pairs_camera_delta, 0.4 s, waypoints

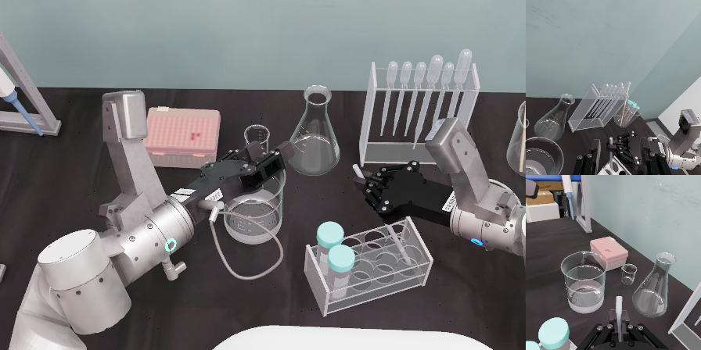R 130 7 1011, -78 -25 58, 56 -68 46, 6. L 8 -28 879, 69 -49 53, 63 5 -78, 51. Camera 951, 0 -61 -80

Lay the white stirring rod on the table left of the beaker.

R: position x=-12 y=-17 z=-11 rotation rx=+0.0 ry=-0.1 rz=-0.1 grip=-6 | L: position x=+1 y=+0 z=-1 rotation rx=+0.1 ry=+0.1 rz=+0.1 grip=-1
